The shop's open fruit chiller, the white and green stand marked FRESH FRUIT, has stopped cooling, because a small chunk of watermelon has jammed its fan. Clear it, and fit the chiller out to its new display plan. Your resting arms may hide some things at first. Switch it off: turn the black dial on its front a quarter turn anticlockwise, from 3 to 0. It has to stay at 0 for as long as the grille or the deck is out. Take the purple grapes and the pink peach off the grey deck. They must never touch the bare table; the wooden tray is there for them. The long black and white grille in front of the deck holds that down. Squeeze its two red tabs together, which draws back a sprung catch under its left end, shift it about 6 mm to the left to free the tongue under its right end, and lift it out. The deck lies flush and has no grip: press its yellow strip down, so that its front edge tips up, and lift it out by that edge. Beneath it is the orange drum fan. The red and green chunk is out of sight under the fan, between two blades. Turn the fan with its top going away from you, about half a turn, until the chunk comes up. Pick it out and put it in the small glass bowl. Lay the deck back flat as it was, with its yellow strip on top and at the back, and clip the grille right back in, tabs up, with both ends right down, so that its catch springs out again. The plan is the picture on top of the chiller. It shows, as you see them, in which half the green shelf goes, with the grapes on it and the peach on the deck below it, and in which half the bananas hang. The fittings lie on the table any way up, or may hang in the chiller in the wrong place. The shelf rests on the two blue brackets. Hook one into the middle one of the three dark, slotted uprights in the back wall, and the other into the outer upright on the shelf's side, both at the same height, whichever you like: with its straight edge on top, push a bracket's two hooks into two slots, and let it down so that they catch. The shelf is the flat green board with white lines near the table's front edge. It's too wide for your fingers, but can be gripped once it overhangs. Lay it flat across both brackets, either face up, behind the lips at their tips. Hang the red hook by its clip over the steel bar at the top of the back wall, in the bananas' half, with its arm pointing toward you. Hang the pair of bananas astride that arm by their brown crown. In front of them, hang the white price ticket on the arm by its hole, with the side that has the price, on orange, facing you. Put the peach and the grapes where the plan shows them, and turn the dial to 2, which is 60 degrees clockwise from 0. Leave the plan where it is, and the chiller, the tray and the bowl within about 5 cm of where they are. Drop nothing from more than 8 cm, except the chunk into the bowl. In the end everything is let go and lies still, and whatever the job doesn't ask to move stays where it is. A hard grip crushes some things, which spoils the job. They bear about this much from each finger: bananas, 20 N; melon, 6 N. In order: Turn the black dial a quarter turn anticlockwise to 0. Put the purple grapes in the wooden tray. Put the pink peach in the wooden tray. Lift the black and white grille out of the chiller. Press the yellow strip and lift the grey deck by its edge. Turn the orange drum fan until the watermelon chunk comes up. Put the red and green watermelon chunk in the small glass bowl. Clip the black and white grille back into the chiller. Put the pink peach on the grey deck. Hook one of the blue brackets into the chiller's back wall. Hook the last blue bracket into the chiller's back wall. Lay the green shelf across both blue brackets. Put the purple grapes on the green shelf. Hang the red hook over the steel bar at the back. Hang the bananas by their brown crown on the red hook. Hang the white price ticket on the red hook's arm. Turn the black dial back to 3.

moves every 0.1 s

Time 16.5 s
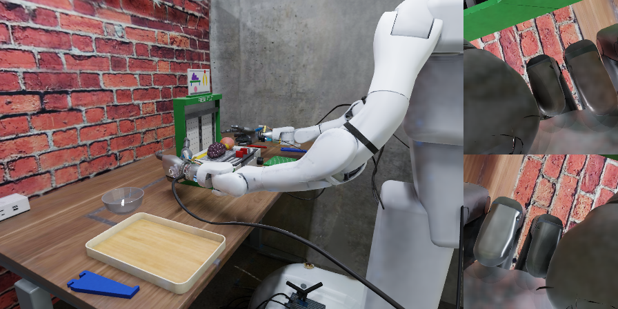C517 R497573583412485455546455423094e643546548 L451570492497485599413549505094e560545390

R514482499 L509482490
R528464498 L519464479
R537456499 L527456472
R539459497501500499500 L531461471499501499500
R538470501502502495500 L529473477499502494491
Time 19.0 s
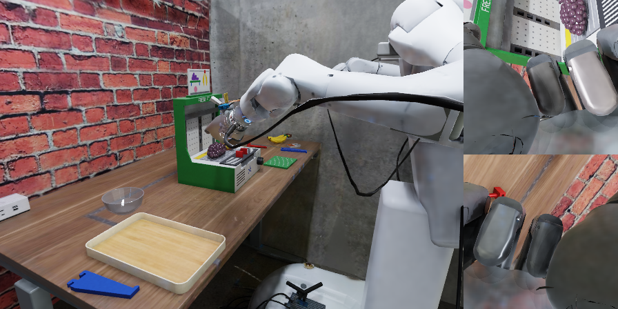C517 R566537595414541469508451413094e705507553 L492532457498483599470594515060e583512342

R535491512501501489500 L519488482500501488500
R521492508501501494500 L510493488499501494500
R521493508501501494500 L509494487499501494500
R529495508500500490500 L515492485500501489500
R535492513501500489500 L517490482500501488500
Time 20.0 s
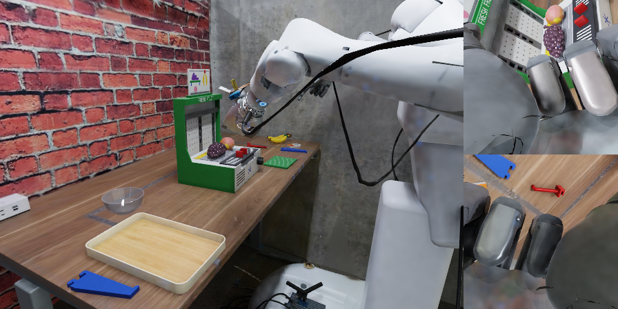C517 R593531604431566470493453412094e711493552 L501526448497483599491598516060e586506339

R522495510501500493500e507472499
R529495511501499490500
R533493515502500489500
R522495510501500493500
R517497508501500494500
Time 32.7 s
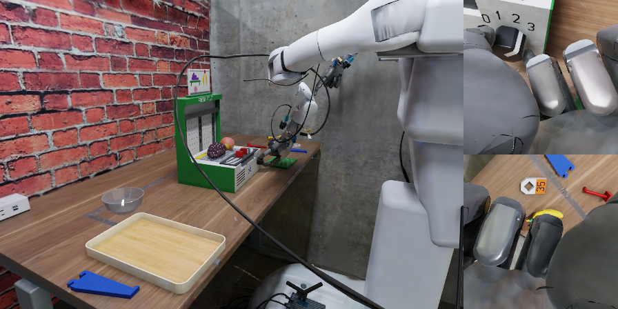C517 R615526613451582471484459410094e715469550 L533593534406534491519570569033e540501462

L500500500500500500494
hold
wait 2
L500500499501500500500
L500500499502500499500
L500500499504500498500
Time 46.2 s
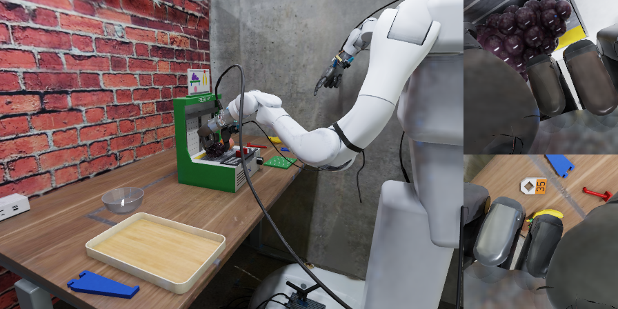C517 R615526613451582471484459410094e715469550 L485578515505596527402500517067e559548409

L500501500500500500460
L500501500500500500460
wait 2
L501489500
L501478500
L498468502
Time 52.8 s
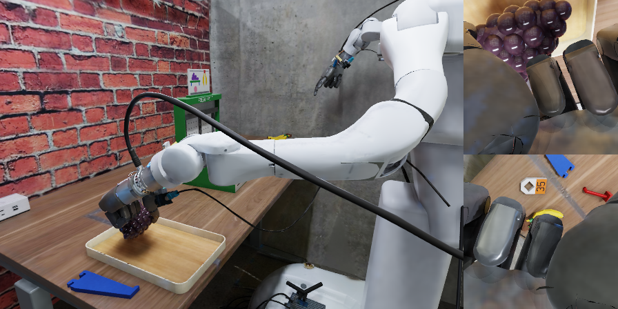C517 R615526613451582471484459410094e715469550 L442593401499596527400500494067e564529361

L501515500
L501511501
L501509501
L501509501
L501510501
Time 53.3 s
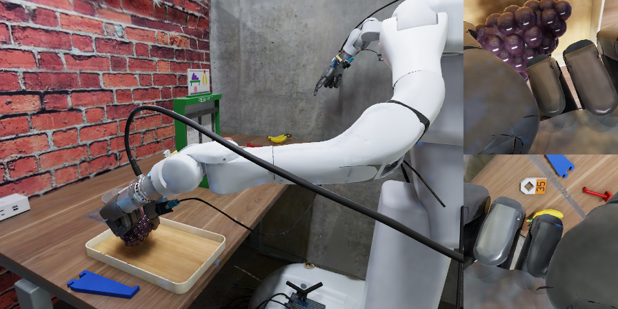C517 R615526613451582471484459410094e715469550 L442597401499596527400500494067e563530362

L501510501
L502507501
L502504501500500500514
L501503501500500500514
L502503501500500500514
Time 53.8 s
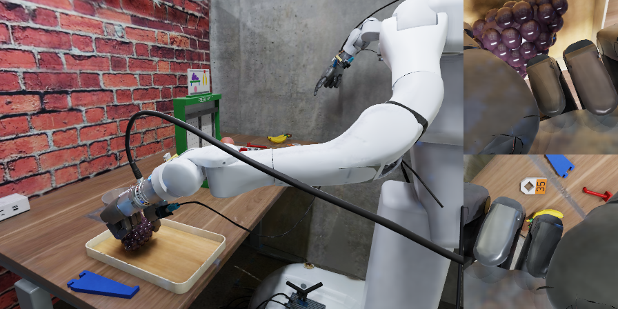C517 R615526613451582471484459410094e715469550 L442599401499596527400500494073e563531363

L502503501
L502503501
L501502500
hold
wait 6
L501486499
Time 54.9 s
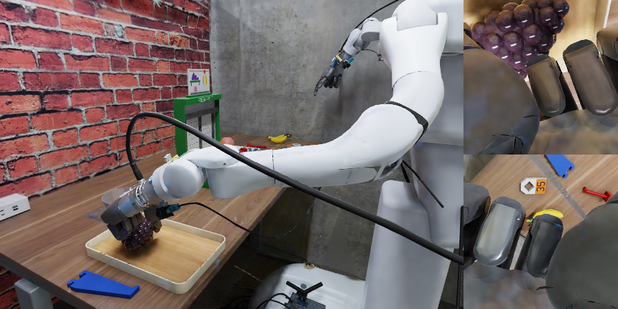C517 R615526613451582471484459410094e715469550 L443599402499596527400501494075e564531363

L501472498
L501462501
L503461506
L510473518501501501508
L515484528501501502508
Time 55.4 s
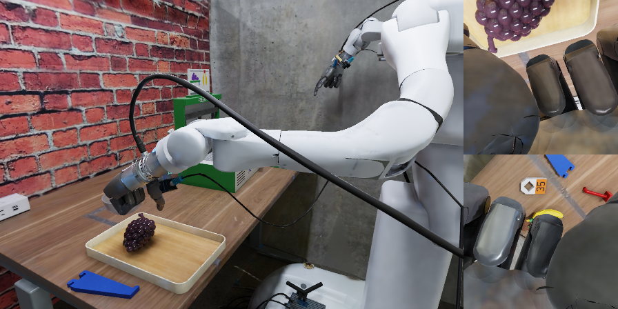C517 R615526613451582471484459410094e715469550 L445585406498596527400500494080e567529359

L519492533
L513495523
L513495523502501501500
L515494527
L519493534501502501500e509504500
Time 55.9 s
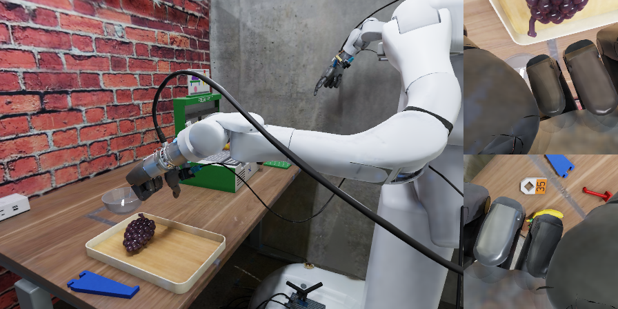C517 R615526613451582471484459410094e715469550 L453583418497596529400499495082e573533360

L513495523e504500498
L513496523
L515494527501501500500
L520492536
L513496523
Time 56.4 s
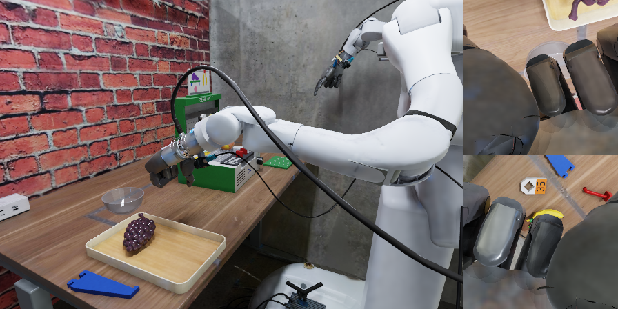C517 R615526613451582471484459410094e715469550 L460580431497595530400498497082e575535361

L513495524502501501500
L515494527
L520493535502502501500
L514495524
L513494523501501501506
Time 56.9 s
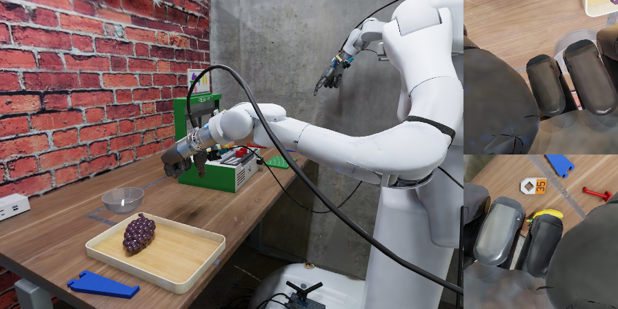C517 R615526613451582471484459410094e715469550 L467578442496595532400497498082e577538363

L514493527501500501506
L519492537
L512493525
L513492526502502501500
L514492528
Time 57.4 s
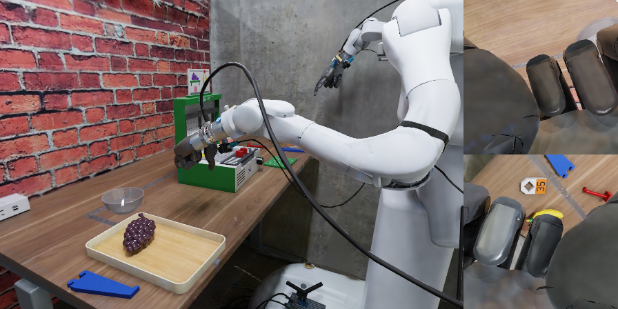C517 R615526613451582471484459410094e715469550 L474576454495595532400495498087e577541367

L519492536502502501500e494504509
L513493525e494502505
L512493524
L513492528501501501500
L519490537502503501500
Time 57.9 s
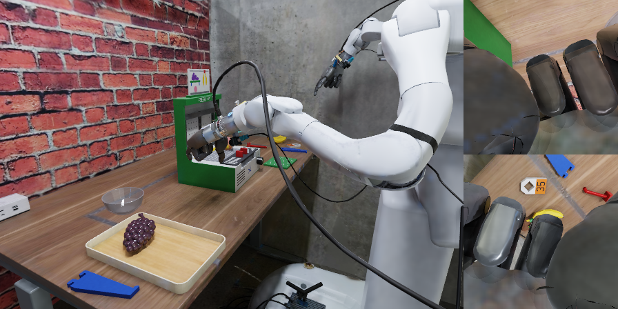C517 R615526613451582471484459410094e715469550 L481574467494594534400494500087e576543371

L513493525
L513493525
L514492528501500501500
L520490537502502501500
L514493526
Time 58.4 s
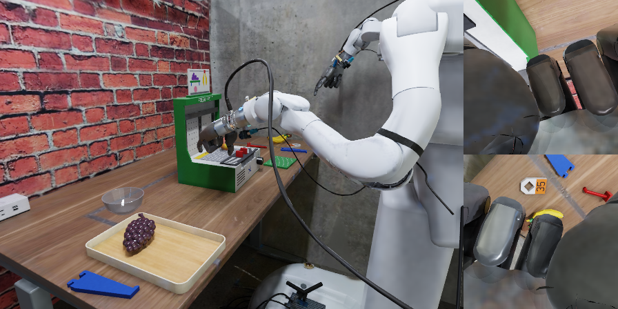C517 R615526613451582471484459410094e715469550 L487571479493594534400493501087e574546377

L513493526
L514492528502500501500
L520491537503502500500
L514494525
L512493524
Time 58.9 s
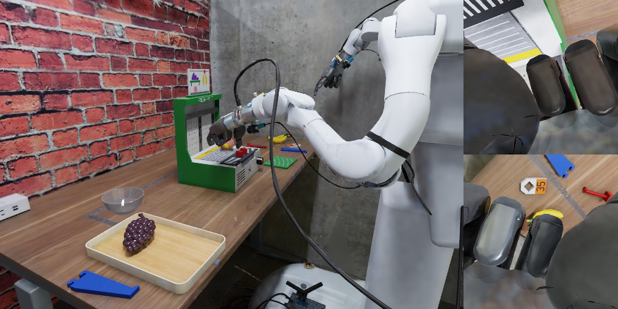C517 R615526613451582471484459410094e715469550 L495568492494593537400492502087e573550387

L513493527501500501500
L520492537
L514495525
L513494525502502500500
L514493527
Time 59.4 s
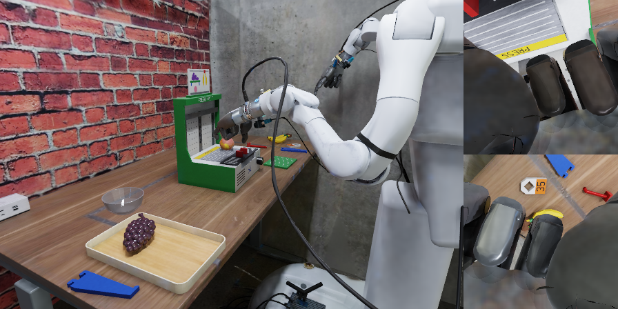C517 R615526613451582471484459410094e715469550 L501566504492592538400491503087e572552397

L519493535501502501500
L513495525
L513495524
L514493527501500500500
L519493533502502500500
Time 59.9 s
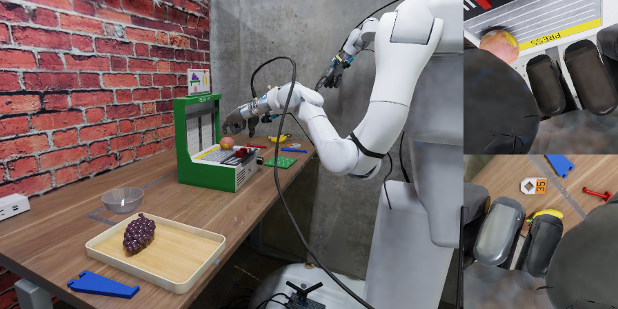C517 R615526613451582471484459410094e715469550 L509563517492592539401490504087e573554408

L513495523
L509495518
L508495517
L509495518501501500500
L507496514
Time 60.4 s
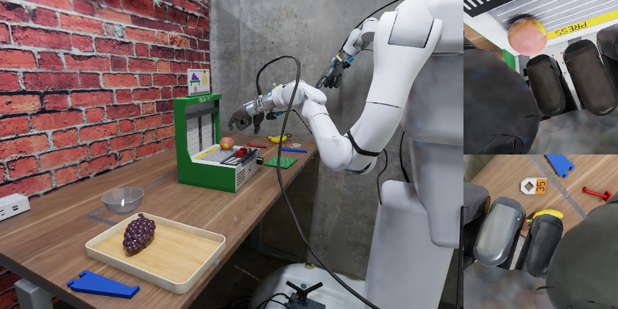C517 R615526613451582471484459410094e715469550 L514562526493591540401489506087e575554416

L505496511
L504497509
L504498508
L503498507501500501500
L503497507
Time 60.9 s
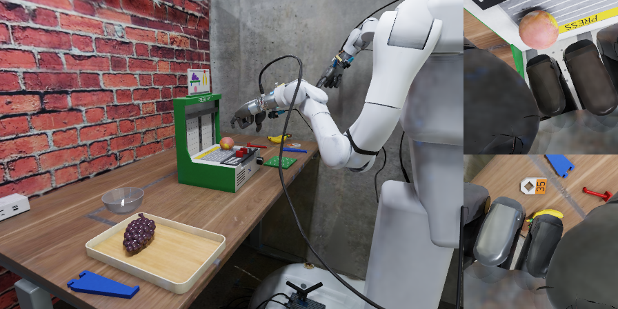C517 R615526613451582471484459410094e715469550 L516561530492591541401488506087e576554420

L503498507
L502499504
L500499502
hold
L499498500
L499498500
L499498500
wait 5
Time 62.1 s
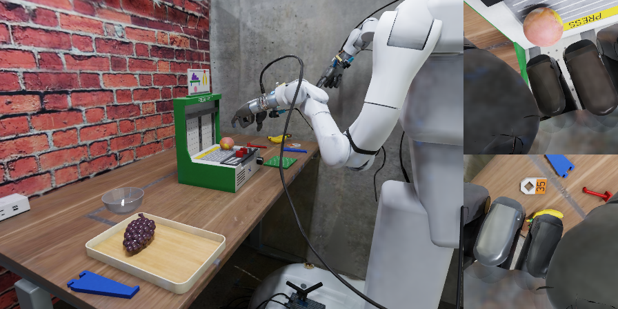C517 R615526613451582471484459410094e715469550 L517561531492591541401488506087e575553422

L485500502497501498500
L470500504494502495500
L464496503494501497500
L465495502494501497500
L470499503494501496500
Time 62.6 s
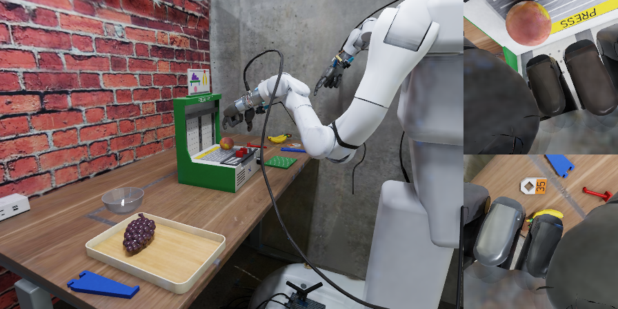C517 R615526613451582471484459410094e715469550 L506561533500595532401497510087e565549426

L470498502495501498500
L477498503496501498500
L485499501
L492504501
L496509501
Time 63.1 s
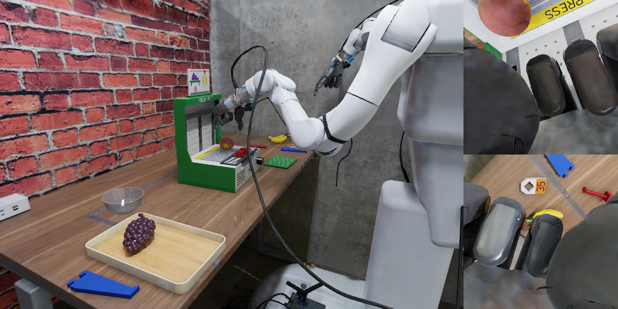C517 R615526613451582471484459410094e715469550 L497561534502596528401499511087e559545429

L498511501
L499511500
L499510500
L499511500
L499511500
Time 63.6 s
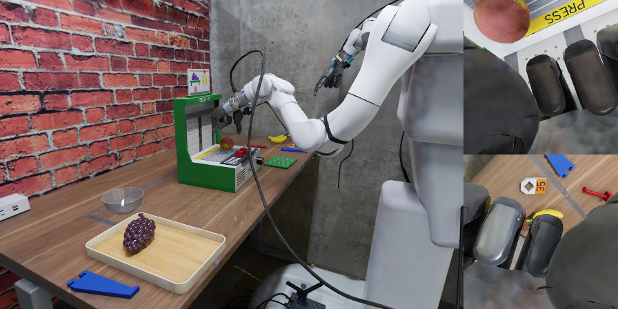C517 R615526613451582471484459410094e715469550 L496565534502596528401499511087e560546429

L500508500
L501505500
L501503500
L501502500
L501503500
L500502500
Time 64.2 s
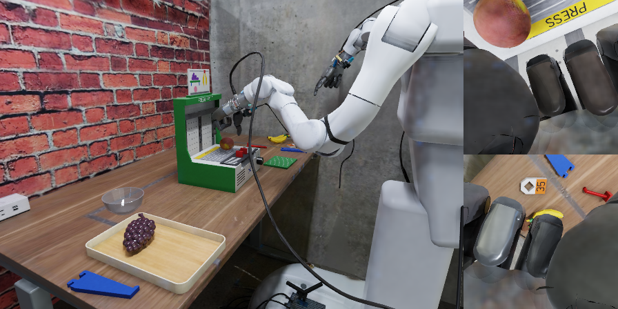C517 R615526613451582471484459410094e715469550 L496566534503596528401500511087e560546429

hold
hold
L500510501
L501521502
L502529501
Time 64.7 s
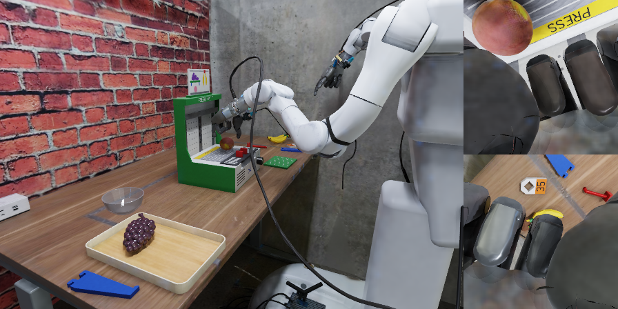C517 R615526613451582471484459410094e715469550 L496571535502596528401499511087e562547429

L502529501
L501518500499500499460
L501507499499500499460
L500500500500500500460
L500499500500500500460
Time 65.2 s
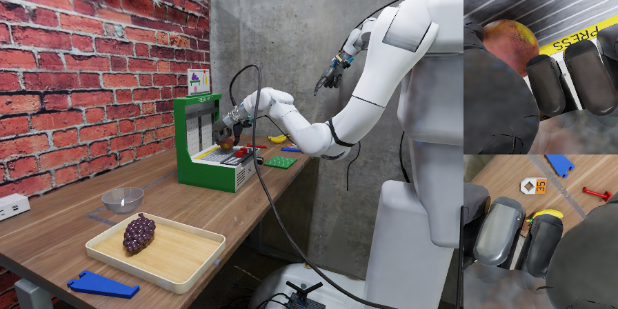C517 R615526613451582471484459410094e715469550 L497577535503596527401500511056e564548428

L500499500500500500460
L500499500500500500460
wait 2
L500488501
L499477501
L498469502
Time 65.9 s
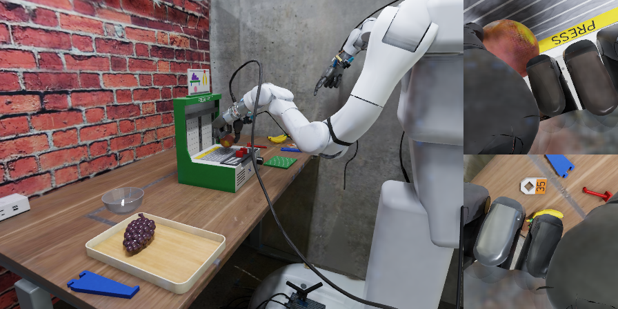C517 R615526613451582471484459410094e715469550 L497573535504596526401501511056e562547429

L498468502
L499480502
L499490502
hold
hold
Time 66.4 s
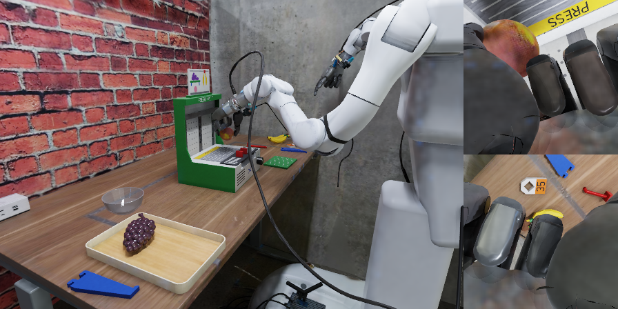C517 R615526613451582471484459410094e715469550 L497566535504596527401501511056e560546429

hold
L498500485
L497502470
L496506460
L498506472
L497505472
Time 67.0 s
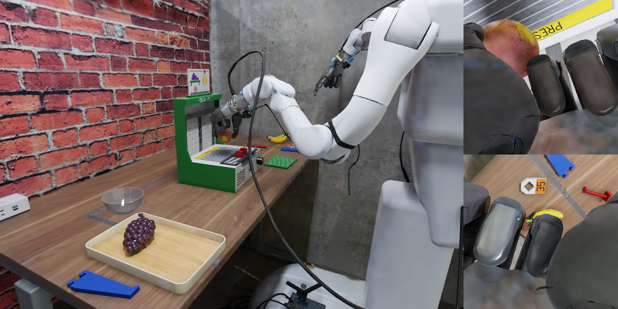C517 R615526613451582471484459410094e715469550 L495566523503596527401500511056e561548419

L497505467
L495506460
L496505472
L496504472500499500490
L495504467
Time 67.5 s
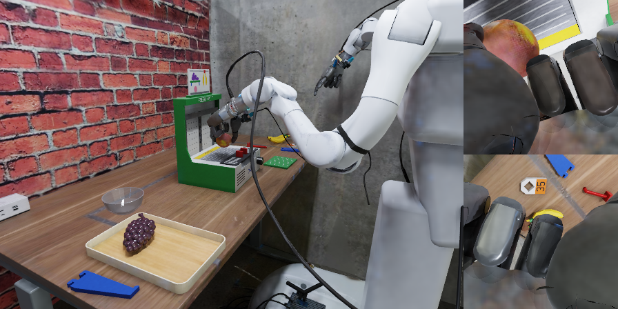C517 R615526613451582471484459410094e715469550 L494568509504596528401500511056e563549407

L493505460
L495504471
L495504471
L495504467
L491505459
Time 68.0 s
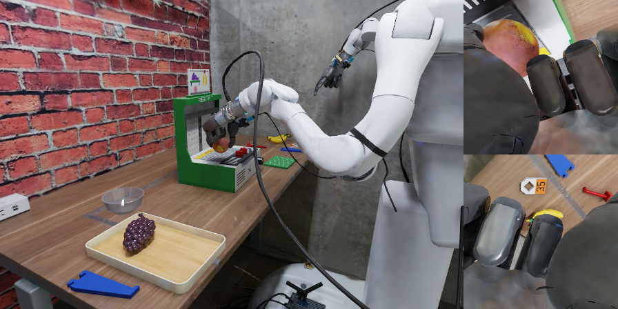C517 R615526613451582471484459410094e715469550 L491569494504596528401501511056e566549393

L493504471
L494504471500498500490
L495504467
L492505459
L493504470
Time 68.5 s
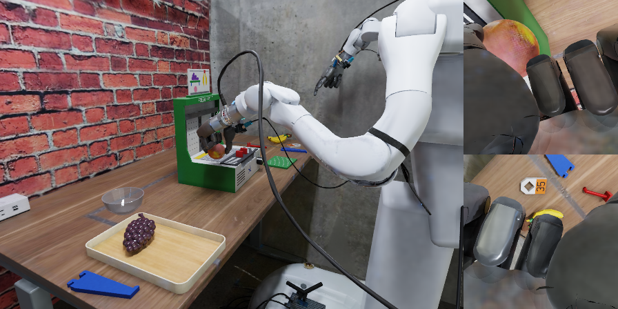C517 R615526613451582471484459410094e715469550 L488570481504596529401501510056e570547382

L493504471
L494504467
L491505459
L493504470
L493505471e507490480
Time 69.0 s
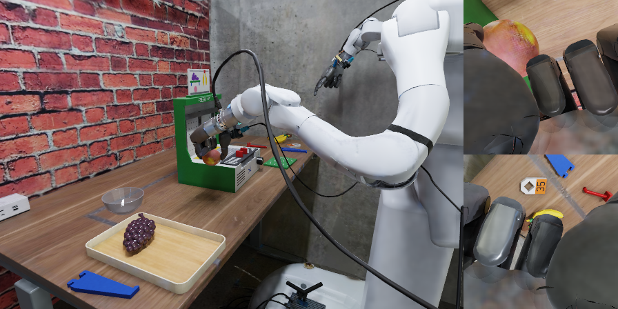C517 R615526613451582471484459410094e715469550 L485571466503596529400500510056e575543371

L494506467e510488478
L490507457
L493506469
L493506469
L494506467
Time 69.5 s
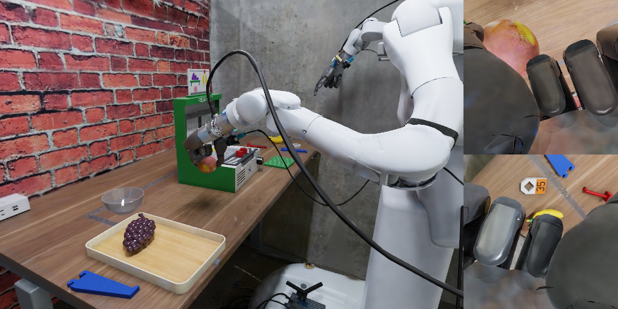C517 R615526613451582471484459410094e715469550 L482573453503596529401500510056e579539363

L491507459
L494506470
L494506470
L494506467
L491508459
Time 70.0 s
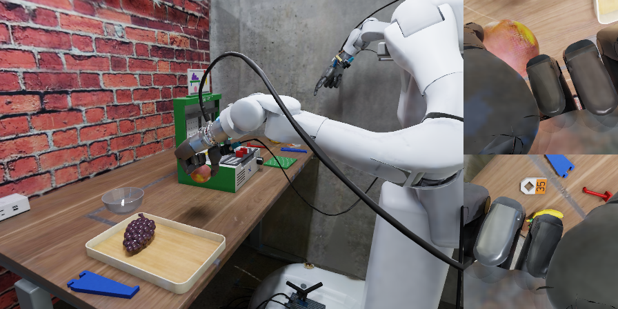C517 R615526613451582471484459410094e715469550 L478575437503596529401500510056e584535357

L494506470
L494507471498499500490
L494507468
L493509460
L495506471
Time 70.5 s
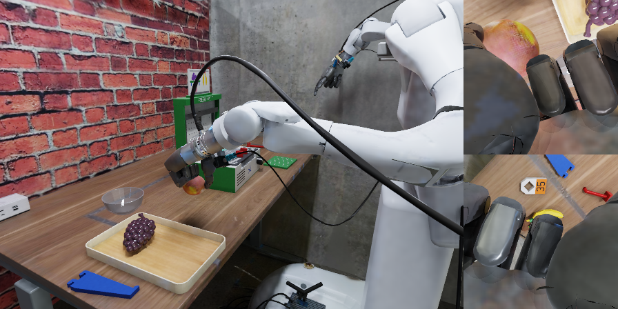C517 R615526613451582471484459410094e715469550 L476578423503596528401500510056e587532354

L495507471
L495508468
L494510460
L496507472e499490492
L496507472499500499490e497490492
